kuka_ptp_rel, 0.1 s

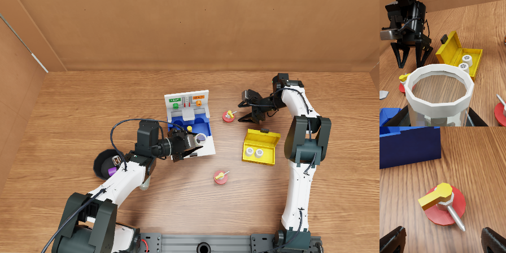R joints -3 146 122 -66 -51 -90, 495 -156 64, 5 78 -63, 100 -8 -2, 67. L joints -15 82 36 17 52 40, 307 31 187, 31 -90 -30, -94 -24 -26, 39. Camera -18 47 923, 46 1 -89, 1 -100 -1

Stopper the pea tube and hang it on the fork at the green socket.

R: PTP_REL {A1 0.54, A2 0.05, A3 -0.97, A4 1.61, A5 -0.07, A6 0.88}
L: GRIP(28.7)
